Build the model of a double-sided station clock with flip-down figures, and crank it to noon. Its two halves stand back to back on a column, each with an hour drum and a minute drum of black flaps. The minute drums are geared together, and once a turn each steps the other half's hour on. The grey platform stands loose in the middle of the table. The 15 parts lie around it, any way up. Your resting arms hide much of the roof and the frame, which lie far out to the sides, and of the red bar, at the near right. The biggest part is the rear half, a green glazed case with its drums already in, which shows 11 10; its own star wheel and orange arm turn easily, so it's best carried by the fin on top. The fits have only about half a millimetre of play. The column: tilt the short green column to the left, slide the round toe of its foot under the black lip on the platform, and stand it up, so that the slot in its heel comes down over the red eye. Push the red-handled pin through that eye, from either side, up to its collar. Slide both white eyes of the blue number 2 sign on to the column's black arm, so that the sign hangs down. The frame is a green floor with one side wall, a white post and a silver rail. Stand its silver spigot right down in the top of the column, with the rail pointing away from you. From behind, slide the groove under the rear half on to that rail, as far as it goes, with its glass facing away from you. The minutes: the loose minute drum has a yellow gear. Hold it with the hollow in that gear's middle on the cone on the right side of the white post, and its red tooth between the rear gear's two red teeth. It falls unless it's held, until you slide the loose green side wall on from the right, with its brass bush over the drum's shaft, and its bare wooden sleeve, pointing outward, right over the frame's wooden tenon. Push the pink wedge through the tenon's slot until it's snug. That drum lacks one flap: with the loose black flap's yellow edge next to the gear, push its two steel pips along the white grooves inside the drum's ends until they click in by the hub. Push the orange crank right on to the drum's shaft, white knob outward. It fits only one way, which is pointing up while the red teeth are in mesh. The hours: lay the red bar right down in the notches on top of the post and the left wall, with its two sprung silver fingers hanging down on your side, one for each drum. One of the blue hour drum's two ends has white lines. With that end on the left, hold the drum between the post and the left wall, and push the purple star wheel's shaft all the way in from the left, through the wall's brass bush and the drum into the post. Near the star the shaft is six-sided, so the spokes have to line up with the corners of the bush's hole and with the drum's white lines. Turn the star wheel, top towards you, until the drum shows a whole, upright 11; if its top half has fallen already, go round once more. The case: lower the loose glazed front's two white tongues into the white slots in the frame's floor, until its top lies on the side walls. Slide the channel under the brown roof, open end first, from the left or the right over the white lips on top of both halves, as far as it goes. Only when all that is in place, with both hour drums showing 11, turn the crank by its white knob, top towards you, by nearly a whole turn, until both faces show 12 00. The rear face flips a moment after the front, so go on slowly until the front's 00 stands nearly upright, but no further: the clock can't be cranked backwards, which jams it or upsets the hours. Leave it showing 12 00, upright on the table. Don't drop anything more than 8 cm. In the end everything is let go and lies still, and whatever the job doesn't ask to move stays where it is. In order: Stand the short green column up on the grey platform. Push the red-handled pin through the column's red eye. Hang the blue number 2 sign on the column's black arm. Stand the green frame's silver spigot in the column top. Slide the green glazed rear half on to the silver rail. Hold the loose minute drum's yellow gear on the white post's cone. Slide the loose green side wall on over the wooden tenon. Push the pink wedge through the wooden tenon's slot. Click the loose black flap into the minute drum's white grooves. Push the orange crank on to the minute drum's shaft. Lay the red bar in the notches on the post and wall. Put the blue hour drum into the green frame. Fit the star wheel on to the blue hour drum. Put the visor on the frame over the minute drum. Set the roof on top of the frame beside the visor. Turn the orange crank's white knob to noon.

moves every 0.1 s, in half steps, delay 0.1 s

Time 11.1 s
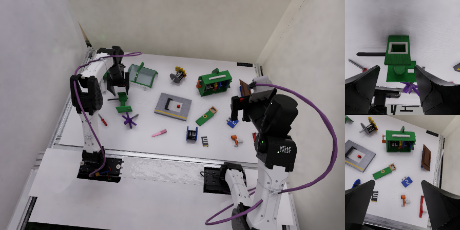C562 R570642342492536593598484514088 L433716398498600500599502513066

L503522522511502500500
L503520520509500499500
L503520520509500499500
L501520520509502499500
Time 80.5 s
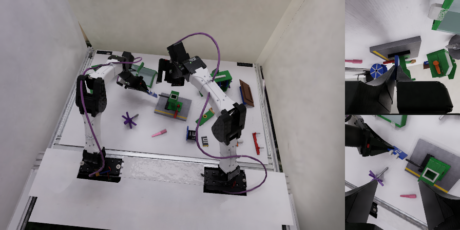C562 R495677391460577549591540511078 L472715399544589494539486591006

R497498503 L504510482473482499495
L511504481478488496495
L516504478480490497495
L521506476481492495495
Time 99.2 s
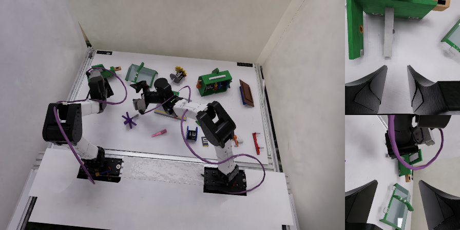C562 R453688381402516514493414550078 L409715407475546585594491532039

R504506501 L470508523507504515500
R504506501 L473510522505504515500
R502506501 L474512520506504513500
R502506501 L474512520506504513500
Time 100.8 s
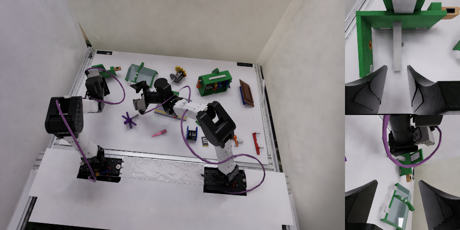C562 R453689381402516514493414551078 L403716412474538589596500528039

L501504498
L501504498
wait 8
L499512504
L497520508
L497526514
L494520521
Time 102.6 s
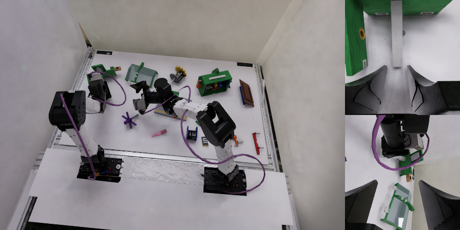C562 R453689381402516514493414551078 L402727412474545586596501528039

L495474538514500503500
L494476540514500503500
L493482538514500503500
L493482536514500503500
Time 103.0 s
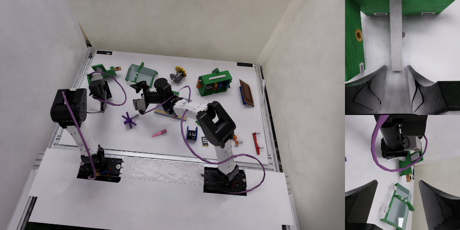C562 R453689381402516514493414551078 L402729414474544586596501528039

L493484536512500502500
L494486530510500502500
L496486524508500501500
L496486518506500502500
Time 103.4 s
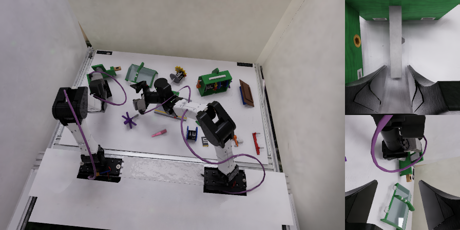C562 R453689381402516514493414551078 L402729416474541587596500528039

L496486516
L496486516
L496486516
L497486514
L498488510
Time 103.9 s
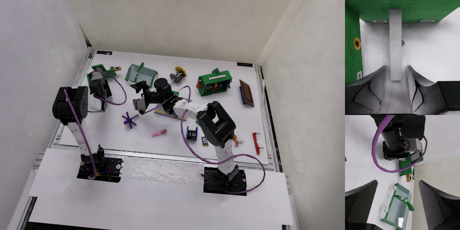C562 R453689381402516514493414551078 L401728418474540588596500528039

L498494506
hold
hold
hold
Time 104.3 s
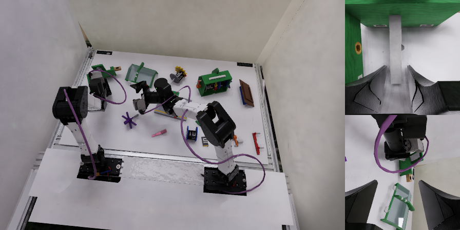C562 R453689381402516514493414551078 L401727419474539588596501528039

hold
L500500500500500500460
L500500500500500500460
L500500500500500500475
L500500500500500500483
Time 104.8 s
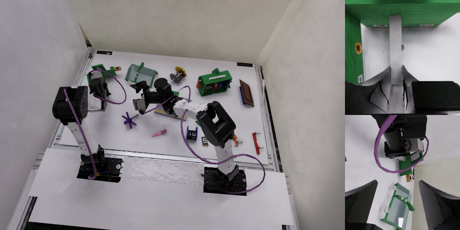C562 R453689381402516514493414551078 L401727419474539588596501528018

L500500500500500500483
L500500500500500500483
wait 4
R509498499499500502462 L499470502503500499490
R518498496499500502462 L501440504
R518496496499500502473 L501432504
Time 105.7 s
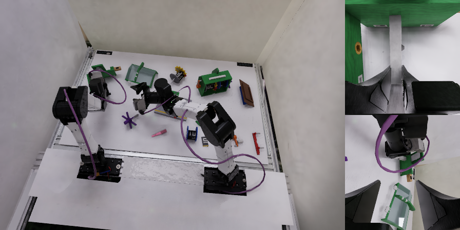C562 R454690380402517514492415551054 L401727419474540588596501528018

R511482498 L502408494501504498490
R506464502506500506500 L506386489501510498490
R504460501508498507500 L506368489501512496490
R502460501508498507500 L510354489501516496490
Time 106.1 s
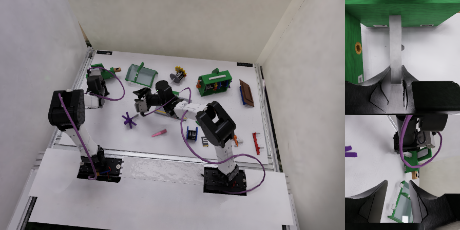C562 R455694380403520514491416553040 L401723415476549584596502526018

R502460501506498506500 L516354485500520494490
R501464498506498506500 L520370475494520494490
R499476497505498504500 L529388460486524493490
R497490497 L539402450477526492490
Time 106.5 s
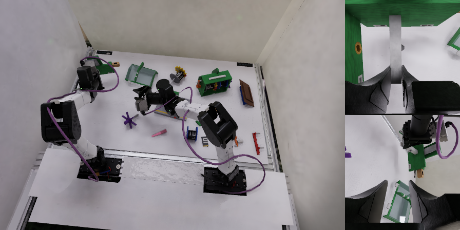C562 R456689380402517514493414551040 L402706412483554583598500520018

R496502499 L538418452482522491490
R498506499 L547424447480522491490
R498506499 L553426441478522490490
R498506499 L551430448482522491490
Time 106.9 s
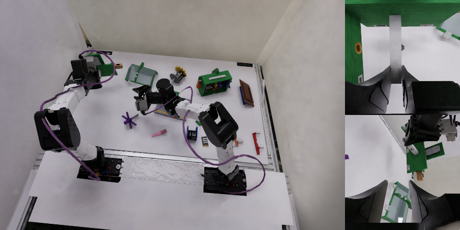C562 R456688380402516514493414550040 L407698404493567574599498511018

R498506499 L561428448482524491490
R497506501 L572430443480524491490
R497506501 L568436446482522491490
R497506501 L573442444482520491490
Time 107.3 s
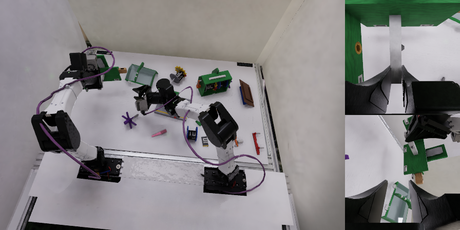C562 R456688380402516514493414550040 L413692396502578563600495503018

R497506501 L578454437478520490490
R499506502 L576460438478518490490
R499504502 L580468437476516489490
R499504502 L584478439474514489490
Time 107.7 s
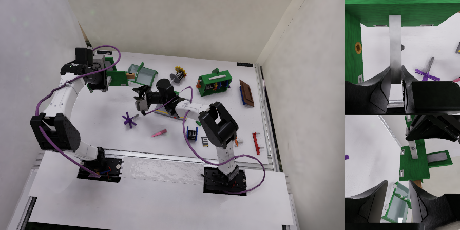C562 R456688380402516514493414550040 L423688388509586551600493494018

R499504502 L583486441472512490490
R499504502 L566490453478508490490
R499504502 L557492459482504491490
R499504502 L548490466486502491490
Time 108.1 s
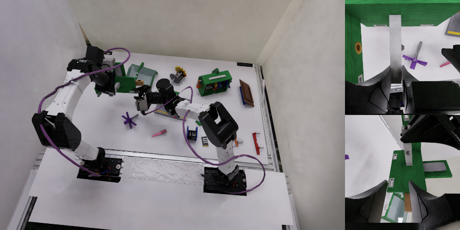C562 R456688380402516514493414550040 L433687380514591538599490487018

R499504502 L547488470488502491490
R499504502 L544488478490502492490
R500504500 L542488479492502493490
R500506500 L536488483494500494490
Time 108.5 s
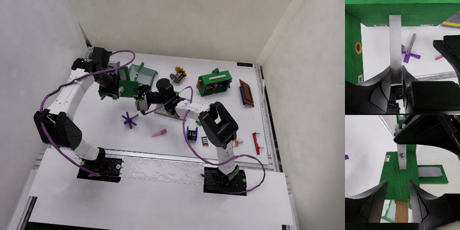C562 R456688380402516514493414550040 L438688376516594531598488486018

R500506500 L533488484494500494490
R500504500 L531486486496500494490
R500504500 L531488486496502492490
L531488486496502492490
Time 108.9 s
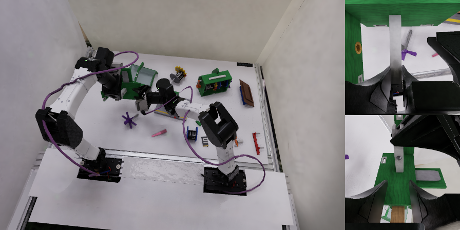C562 R456688380402516514493414550040 L441688374516595527598487486018

L526488488498500493490
L520488490498500493490
L517486493500500494490
L517486495500500494490
